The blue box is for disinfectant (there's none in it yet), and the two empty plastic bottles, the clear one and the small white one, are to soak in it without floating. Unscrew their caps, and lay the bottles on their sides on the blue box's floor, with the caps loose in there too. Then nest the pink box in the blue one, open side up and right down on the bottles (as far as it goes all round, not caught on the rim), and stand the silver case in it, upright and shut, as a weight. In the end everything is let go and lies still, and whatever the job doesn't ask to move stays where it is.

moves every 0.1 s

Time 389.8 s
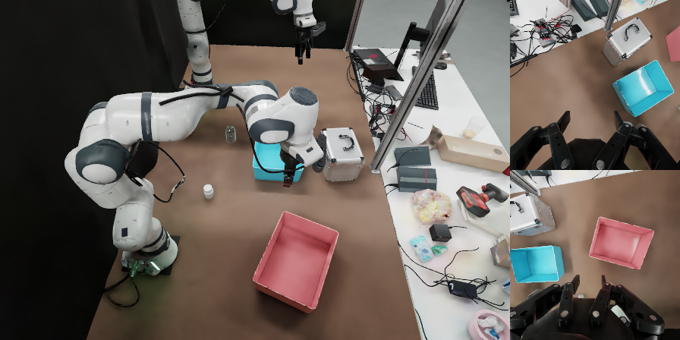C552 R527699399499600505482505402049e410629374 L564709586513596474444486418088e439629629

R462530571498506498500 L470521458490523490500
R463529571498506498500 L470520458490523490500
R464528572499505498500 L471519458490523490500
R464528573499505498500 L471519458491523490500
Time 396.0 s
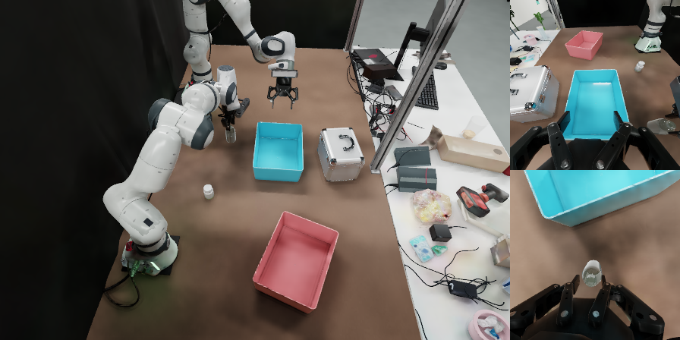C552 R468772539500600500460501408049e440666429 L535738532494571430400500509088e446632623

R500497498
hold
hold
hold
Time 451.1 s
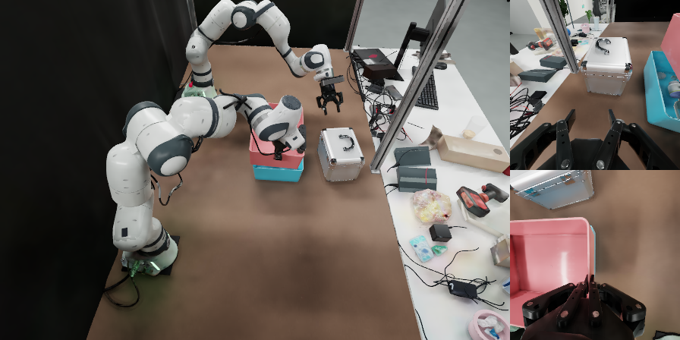C552 R525744461492598517492517402004e438638385 L606761552521567429403504475070e491664625

R517508527500503497495 L499493494496502499500
R516503516500503497495 L499494495497502499500
R515499510500503496495 L500496497
R514498507499503496495 L500498499
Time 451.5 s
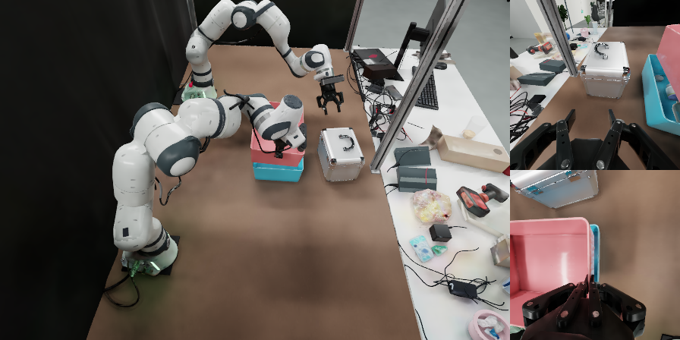C552 R526746465492598518492517402004e442640386 L606760551520565427403504477070e491664625

R513497505499503496495
R512498505499503496495
R511498505499502496495
R509499506500502497495
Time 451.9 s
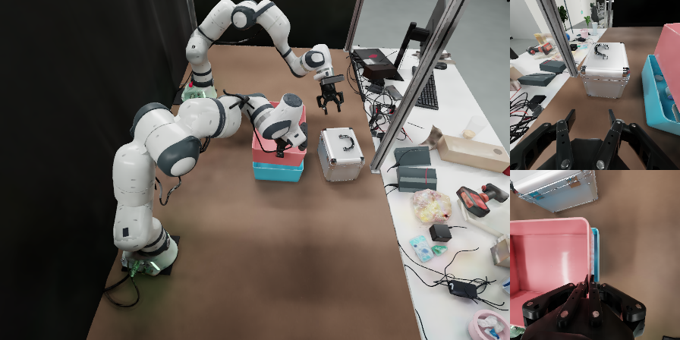C552 R528746465494598517491516402004e442640386 L606760551520565426403505477070e491664625

R506500506
R504501503
R502501501
hold
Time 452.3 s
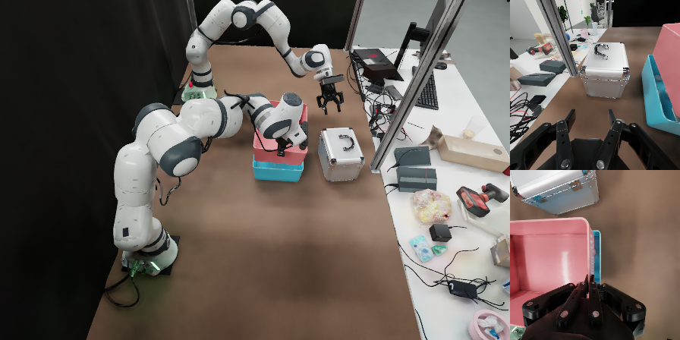C552 R529746467496598517490517402004e443641387 L606760551520565426403505477070e491664625

hold
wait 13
R496505497500499501495
R493510496500498501495
R493515496
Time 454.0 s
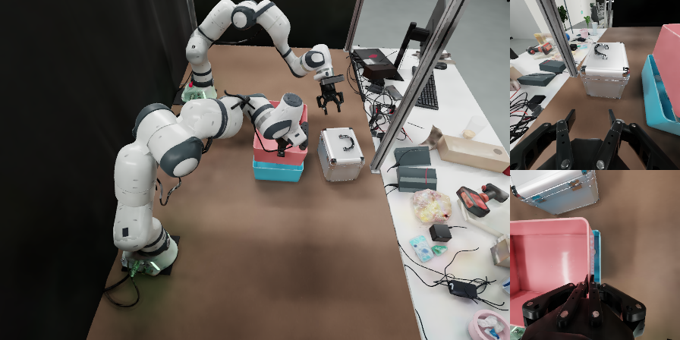C552 R529747466495598517490517402004e443641386 L606760551520565426403504477070e491664625

R494519497
R496516498
R499512498
R502508496
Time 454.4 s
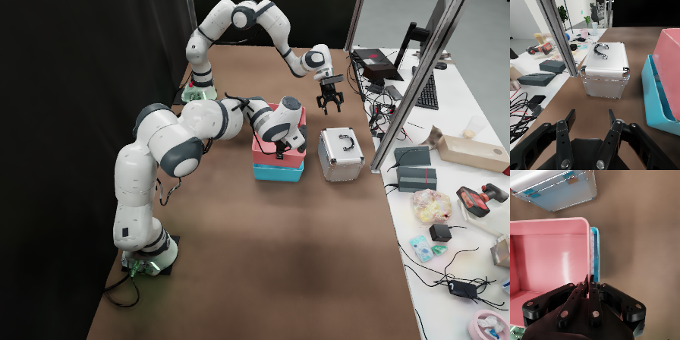C552 R527750466494598517490516402004e443641386 L606760551520564426403504477070e491664625

R505506494
R506506493
R507506492
R507506493
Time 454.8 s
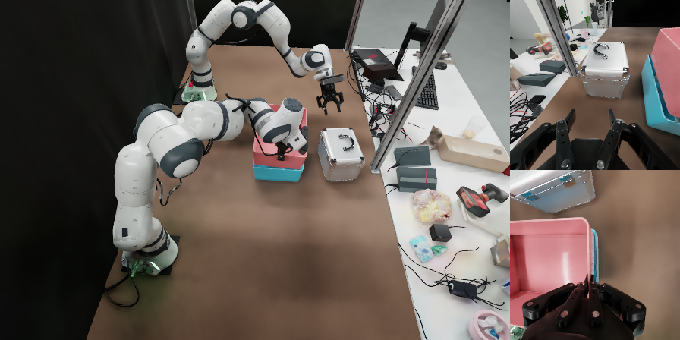C552 R529750464495598517489516402004e443641386 L606760551520564426403504477070e491664625

R507506493
R505508495
R505511496
R504514496
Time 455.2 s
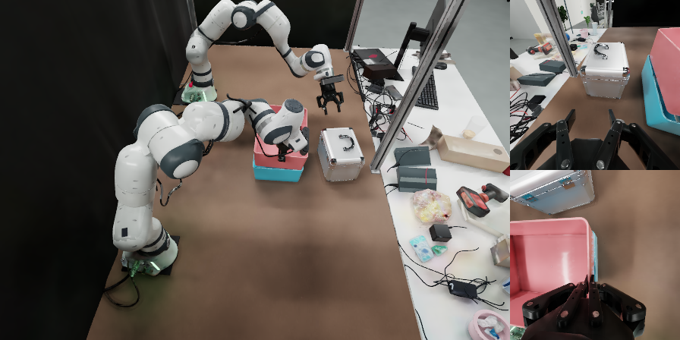C552 R530750463495598517490517402004e444641386 L606760551520564426403504477070e491664625

R504516495
R503518496
R502519496
R501520497
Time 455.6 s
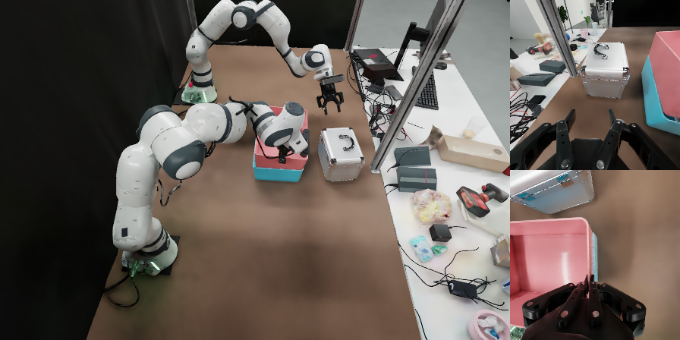C552 R530753463495598518490517402004e445642386 L606760551520564426403504477070e491664625

R500520497
R498519500498498499495
R496517502497498498495
R495514503497499497495
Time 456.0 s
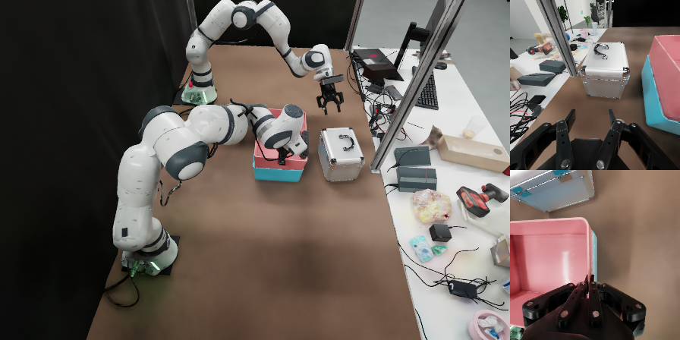C552 R530756463495598517492516402004e446643386 L606760551520564426403504477070e491664625

R495513503497500497495
R495513503496500496495
R496514501496500496495
R496515501497500497495
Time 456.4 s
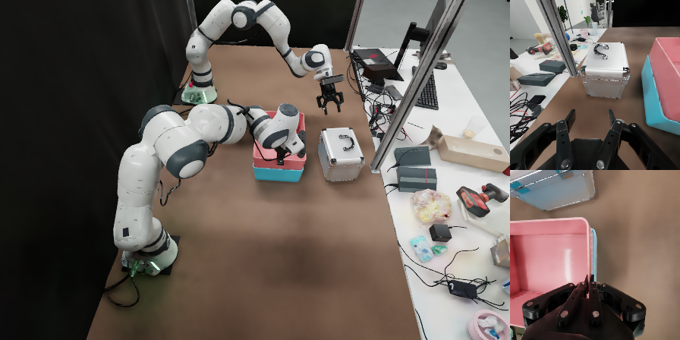C552 R529759464498599514493514401004e446643387 L606760551520564426403504477070e491664625

R497514500
R498511500
R498509500
R498508500
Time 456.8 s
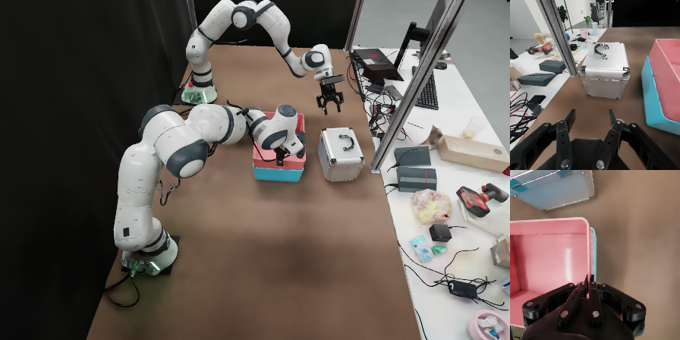C552 R529760464499599513493513401004e446643388 L606760551520565426403504477070e491664625

R498508500
R498508500
R498507500
R498505500
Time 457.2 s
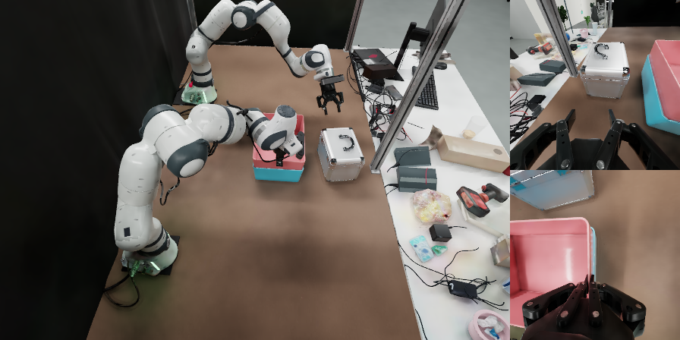C552 R528761464500599513493513401004e446643388 L606760551520565426403504477070e491664625

R499502500
hold
hold
hold
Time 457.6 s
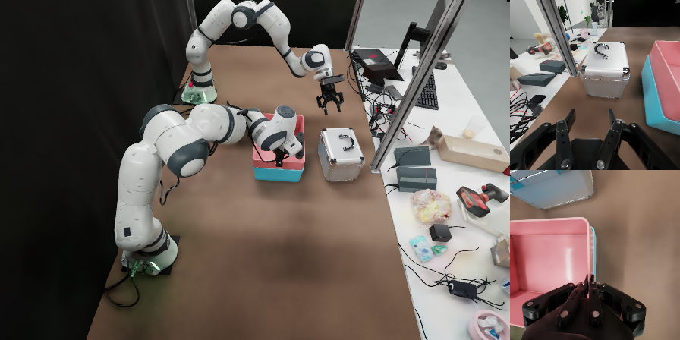C552 R528762464500599513493512401004e446643389 L606760551520565426403504477070e491664625

R499499499500500500521 L500500500500500500460
R499499499500500500521 L500500500500500500460
R499499499500500500521 L500500500500500500460
R499500499500500500510 L500500500500500500460
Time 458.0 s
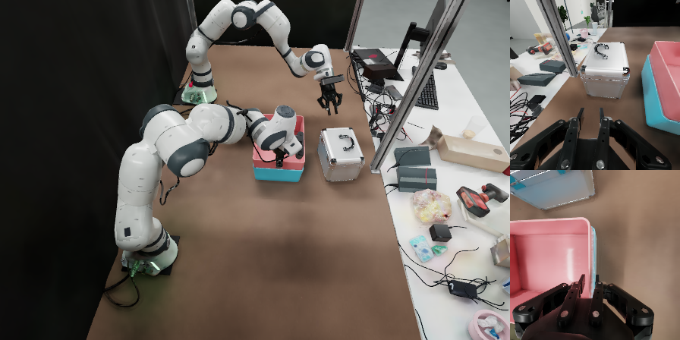C552 R528762465500599513493513401025e446643389 L606760551520565426403504477031e491664625

R499500498 L500500500500500500469
R499500498 L500500500500500500478
R499500498 L500500500500500500493
R499500498
